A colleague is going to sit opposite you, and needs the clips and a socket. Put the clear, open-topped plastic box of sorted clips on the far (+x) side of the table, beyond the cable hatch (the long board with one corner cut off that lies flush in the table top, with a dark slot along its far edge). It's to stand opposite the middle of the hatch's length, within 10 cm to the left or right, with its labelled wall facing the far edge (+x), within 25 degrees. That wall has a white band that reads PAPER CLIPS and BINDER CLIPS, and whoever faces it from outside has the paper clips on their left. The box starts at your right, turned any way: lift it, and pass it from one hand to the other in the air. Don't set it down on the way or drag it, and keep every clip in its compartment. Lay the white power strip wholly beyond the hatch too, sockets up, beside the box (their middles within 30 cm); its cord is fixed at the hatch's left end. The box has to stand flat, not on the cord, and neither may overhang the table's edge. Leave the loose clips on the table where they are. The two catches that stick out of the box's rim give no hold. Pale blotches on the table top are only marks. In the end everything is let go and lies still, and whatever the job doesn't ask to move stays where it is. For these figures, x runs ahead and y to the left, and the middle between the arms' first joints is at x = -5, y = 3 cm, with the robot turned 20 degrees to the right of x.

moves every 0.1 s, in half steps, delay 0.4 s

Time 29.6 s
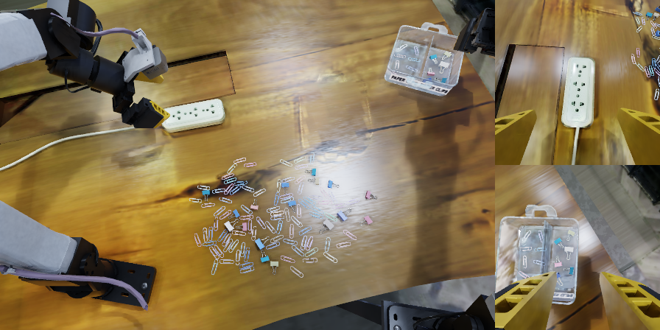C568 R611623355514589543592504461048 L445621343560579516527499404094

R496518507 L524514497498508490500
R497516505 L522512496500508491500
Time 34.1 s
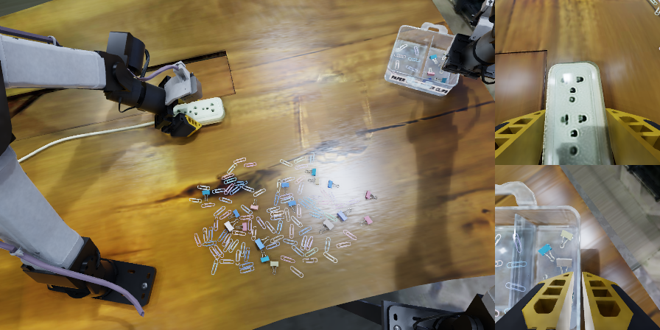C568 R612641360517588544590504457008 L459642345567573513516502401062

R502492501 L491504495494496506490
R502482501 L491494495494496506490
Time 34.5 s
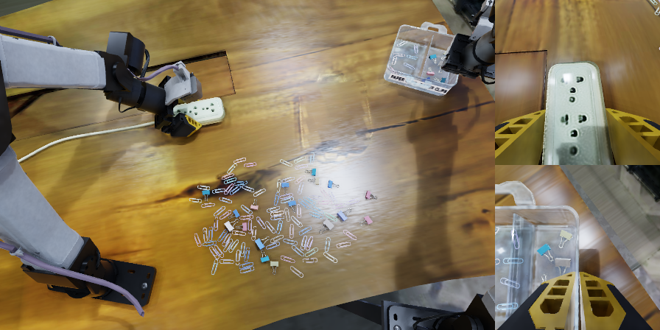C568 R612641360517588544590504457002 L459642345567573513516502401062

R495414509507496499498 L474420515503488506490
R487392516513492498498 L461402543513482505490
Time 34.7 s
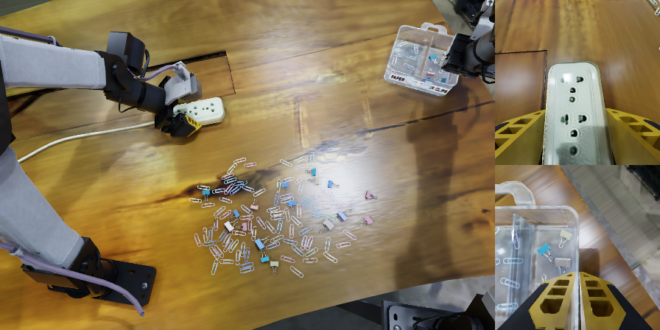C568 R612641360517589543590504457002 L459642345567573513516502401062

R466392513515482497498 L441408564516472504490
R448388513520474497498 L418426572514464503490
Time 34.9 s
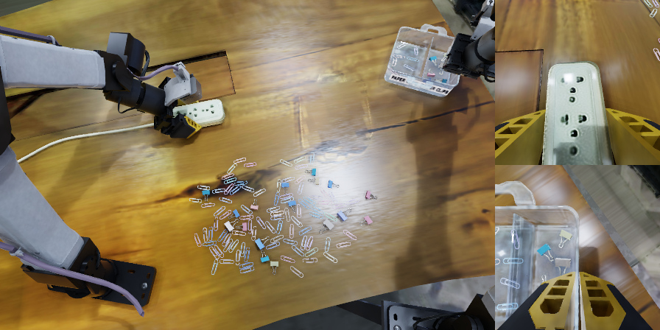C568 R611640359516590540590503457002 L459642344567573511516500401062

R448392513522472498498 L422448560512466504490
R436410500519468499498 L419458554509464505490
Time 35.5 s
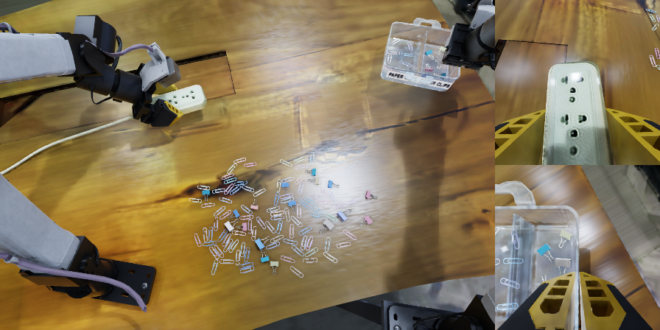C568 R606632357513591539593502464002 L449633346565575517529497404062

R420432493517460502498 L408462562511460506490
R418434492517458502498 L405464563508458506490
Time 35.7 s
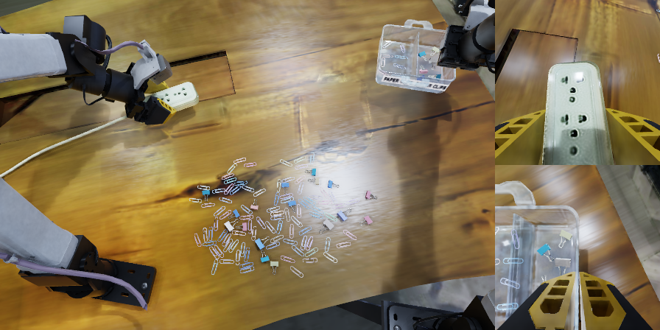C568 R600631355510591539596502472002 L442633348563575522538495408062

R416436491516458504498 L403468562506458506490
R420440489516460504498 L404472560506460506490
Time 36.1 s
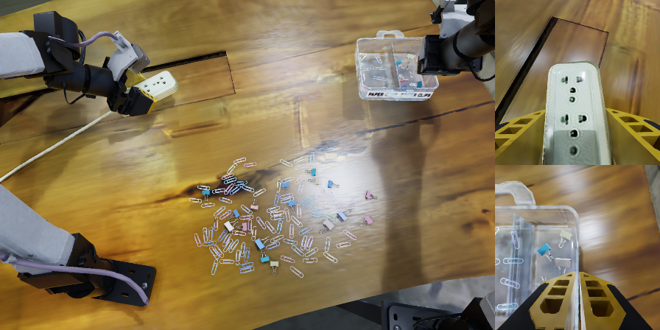C568 R590631352503592539599502488002 L431632354558575532552497415062

R420440489515458506498 L403482554502458505490
R417442485515458506498 L397478556502458505490
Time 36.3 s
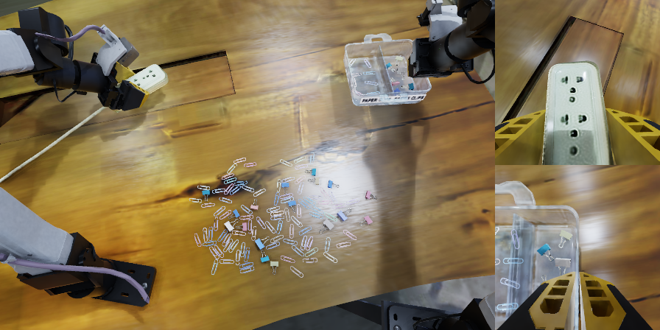C568 R583630351498592540600503500002 L423630358553575540561498421062

R415444484515458506498 L395478557502456505490
R418444483514460508498 L396478555504456505490
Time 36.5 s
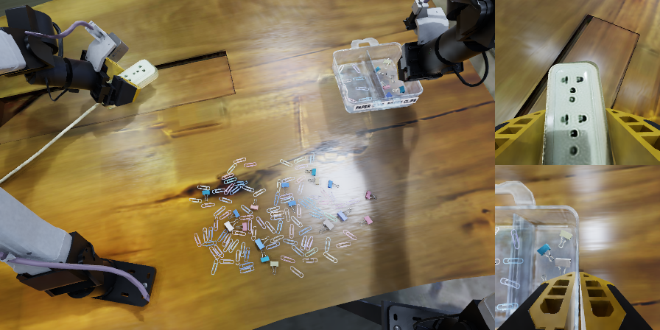C568 R577630349494592539600503509002 L417630360550575544568499426062

R414444483514458508498 L394478554503456506490
R415444481514458508498 L392478553502456505490
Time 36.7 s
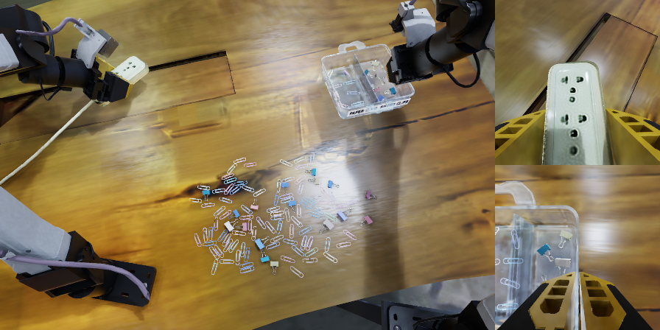C568 R573629349490592539599503516002 L413630362547575547573498431062

R418444479512460507498 L395478552503456506490
R417446478511458508498 L391476551503454506490
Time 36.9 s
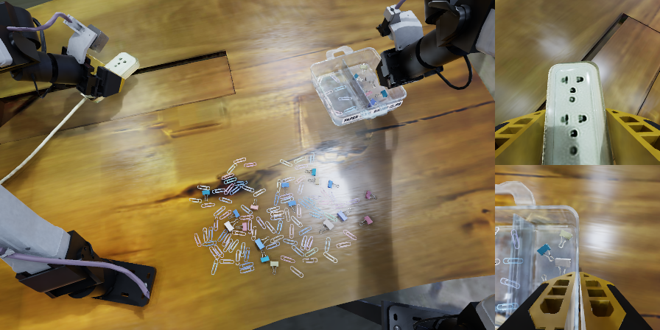C568 R566629347486591538596504528002 L405630366541575552580498440062

R415446477511458508498 L389476550503454506490
R417444481513458509498 L389476550503456506490
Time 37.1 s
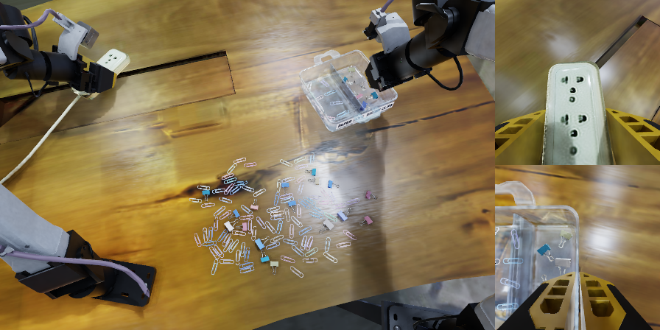C568 R560628346482591537593504537002 L399631369536575555585498447062

R414442483513458509498 L387476550503454506490
R412440487515458510498 L385474549503452506490
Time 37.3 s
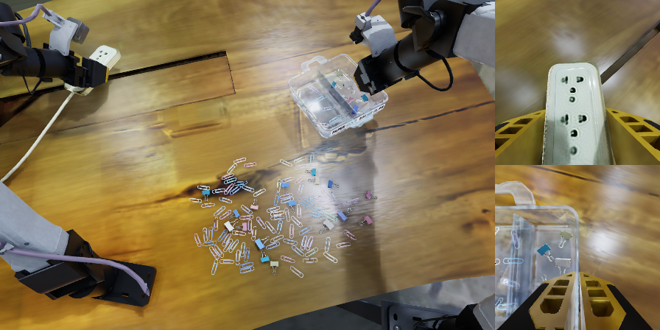C568 R554628345478591534589504545002 L393631372531576558589498454062

R416438491515460510498 L389474547503454506490
R412438494514458512498 L385472545503454506490
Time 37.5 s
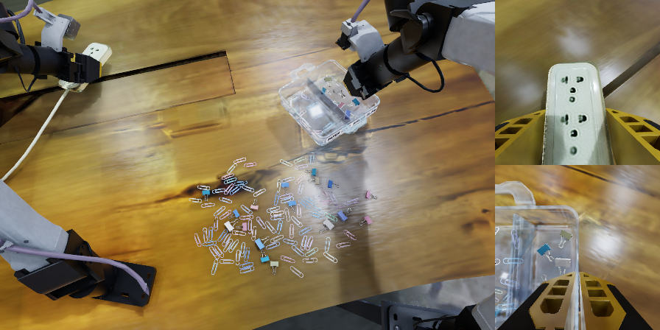C568 R548628343475592531584505553002 L387631374526576560593498463062

R412446491512458511498 L382472543503452506490
R413454492511460513498 L386472539503452506490
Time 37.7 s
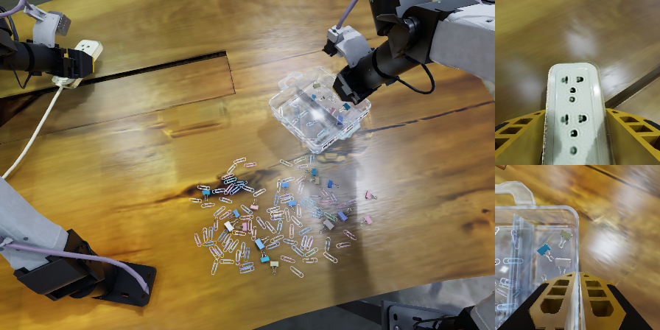C568 R542628340472592528579505561002 L381631377520576561596498471062

R410468486508458511498 L385476536502452505490
R409472483506456510498 L384478538502452505490
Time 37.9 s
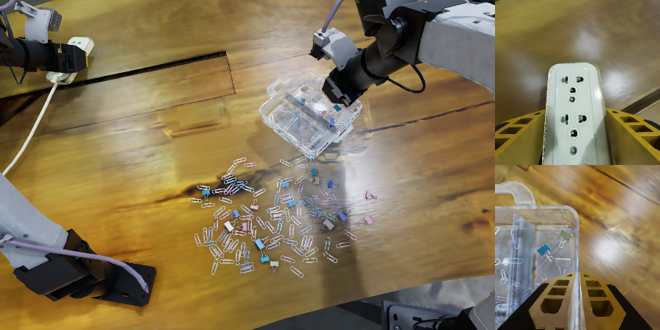C568 R538627339470592527574505567002 L376631380516576563597498477062

R415470489506460510498 L391478534502456505490
R410468486508458511498 L400488530502458505490
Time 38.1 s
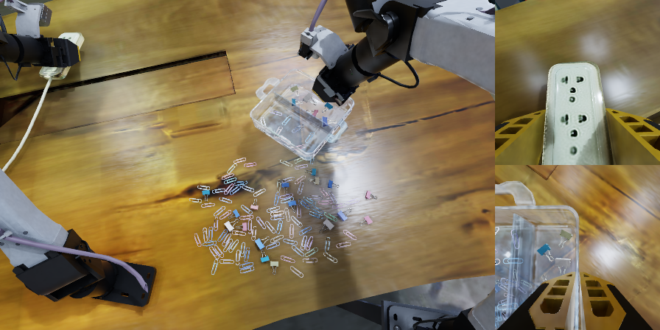C568 R531624339466591525566504575002 L368631384509576565599499488062

R410466486507458513498 L408496528503462506490
R415468486505460512498 L419498525503468506490
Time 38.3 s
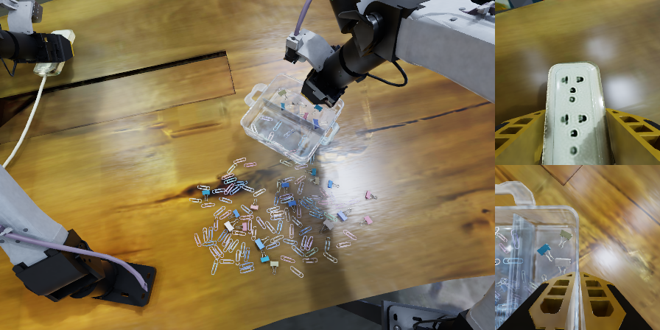C568 R525624337463591521559505581002 L362631387503576565600499497062

R423468488505464512498 L434506517502474505490
R434468492507468513498 L445504514502480508490
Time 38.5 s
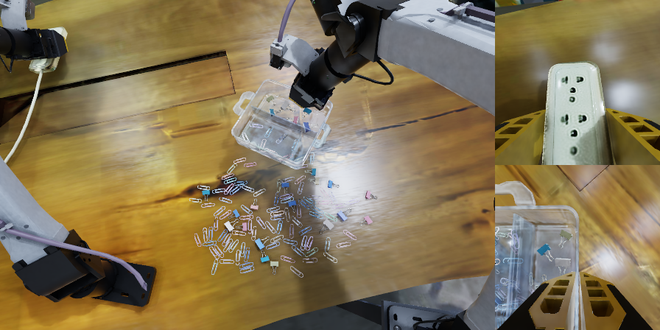C568 R518624336462591517550505586002 L357632389498577564600499505062

R443468492507472513498 L452502513502482508490
R449470493505476512498 L454496514504484509490
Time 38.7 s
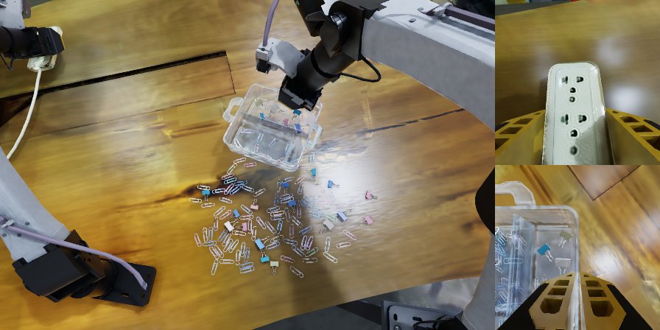C568 R512624335460591513542506591002 L353634392494577564599499511062

R462470495505482512498 L456482515507486508490
R467472498505486512498 L462484511505488507490
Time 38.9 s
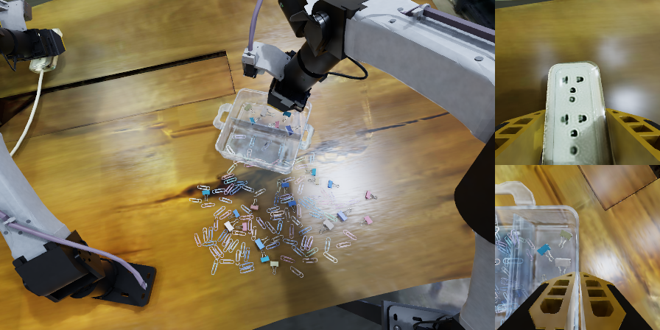C568 R507623334459591509535506594002 L351638393492577563599498514062

R471472498503488511498 L465490511505488507490
R471472498503488511498 L467494512503490506490
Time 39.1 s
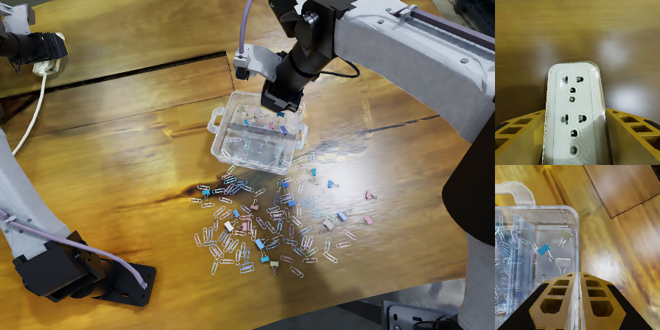C568 R504623333458591507529506596002 L350640393492578562599498516062

R471472496502488513498 L469498511503490506490
R472472497502488513498 L472500510501490507490
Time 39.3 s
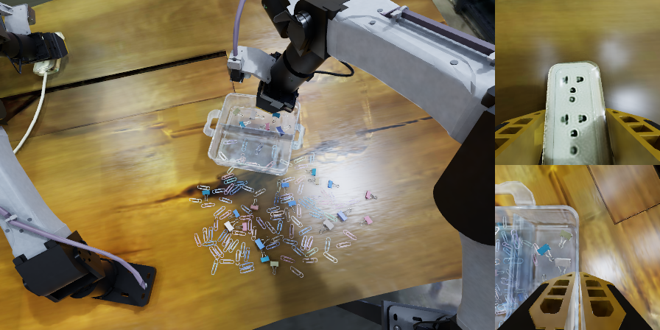C568 R502623333458591506526505596002 L350641394491577563599498516062

R477472497502490513498 L474504506501490507490
R480472499503492511498 L475506505500490504490
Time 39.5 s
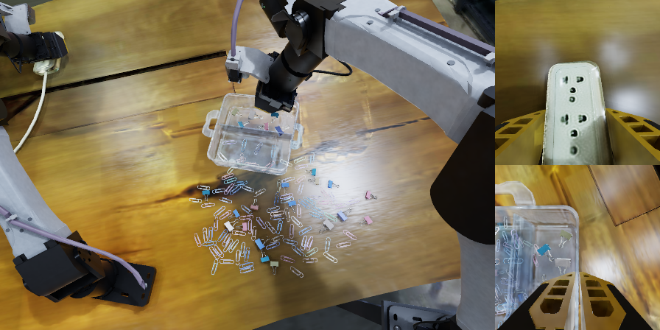C568 R501623333458591506525505597002 L349641395491577563599499516062

R482472499503492511498 L474506502500490504490
R482474499503492511498 L473506499500490504490
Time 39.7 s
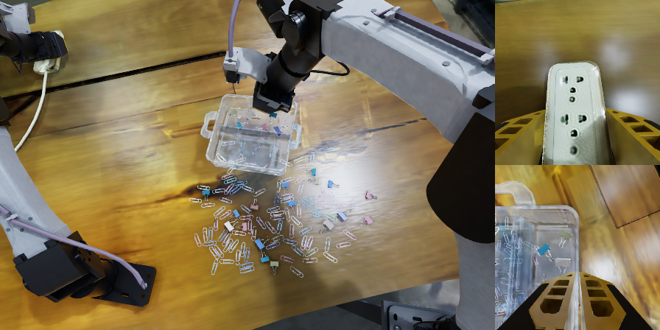C568 R500623333458590505523505597002 L349641396490576564599499516062

R482474499503494511498 L474506497498488504490
R482474499503494511498 L476506498498490504490
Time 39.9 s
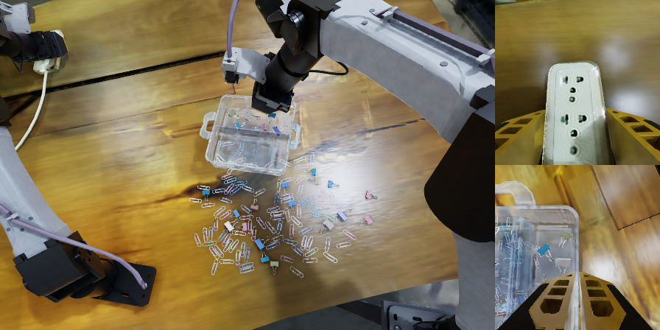C568 R500623333457590505522505597002 L348641396490576565599499516062

R482474499502494510498 L476504498498490504490
R482474499503494511498 L476504498498490504490
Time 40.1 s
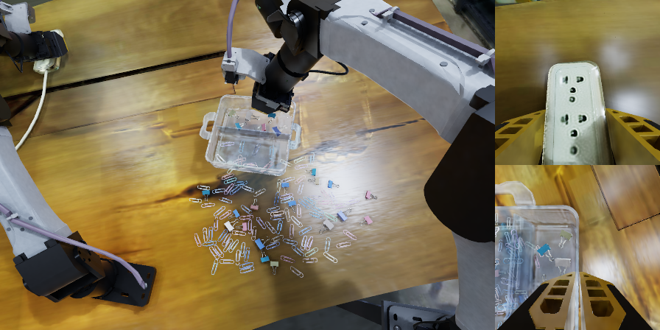C568 R499623333457590505522505597002 L348641397490575565599499516062

R482474499503494511498 L475506496498488504490
R484474500503494511498 L477504497498488504490
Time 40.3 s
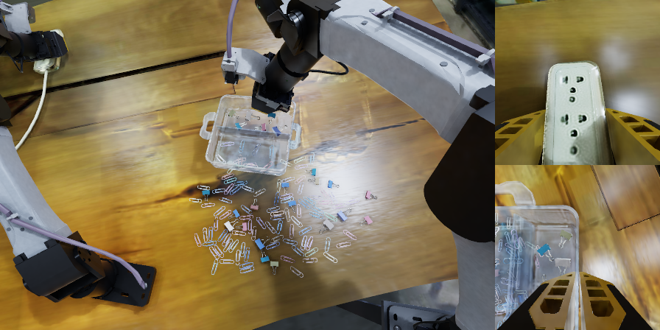C568 R499623333457590505521505598002 L348641397490575565599499516062

R484474500503494511498 L477506497498490504490
R484474500503494511498 L475506496498490504490
R484474500503494511498 L477506497498490504490
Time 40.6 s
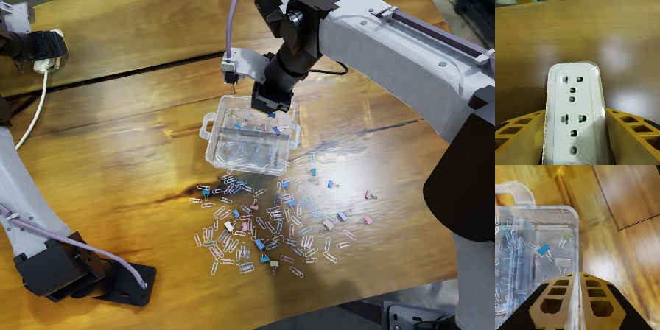C568 R499623333457590504521505598002 L348641397490575565599500516062

R484474500503494511498 L477506497498490504490
R486474501503496511498 L475506496498490504490
R488478501502496508498 L477506497498490504490
R493484501502498505498 L477506497498490504490
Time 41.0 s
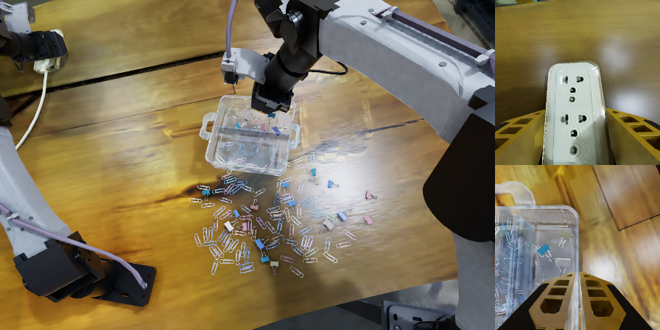C568 R499623333457590504521505598002 L348641397490575565599499516062

R495484502 L475506496498490504490
R497488501 L475506496498490504490
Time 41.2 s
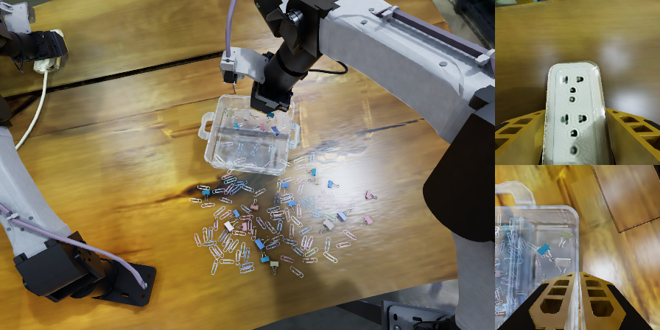C568 R498622332456590504520506598002 L348641397490575565599499516062

R497490501 L477506497498490504490
R497490501 L477506497498490504490
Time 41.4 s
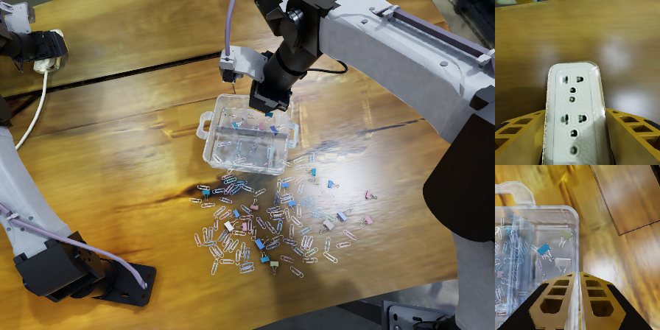C568 R498621332454589504519506598002 L348641397490575565599499516062

R497490501 L475506496498490504490
R497490501 L477506497498490504490
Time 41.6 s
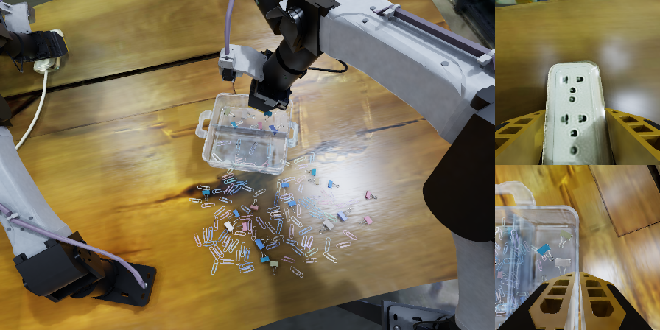C568 R497621333454589504519506598002 L348641397490575565599499516062

R497492501 L475506496498490504490
R498492499 L477504497498490504490
R498492499 L477506497498490504490
R498492499 L477506497498490504490
R498492499 L475504496498490504490
R498492499 L477506497498490504490
R498492499 L477504497498490504490
R498492499 L475504496498490504490
R498492499 L475506496498490504524
R500492500 L477504497498490504524
R500492500 L477504497498490504520
R499492502 L477502497498488504500
R499494502 L477502497498490504500
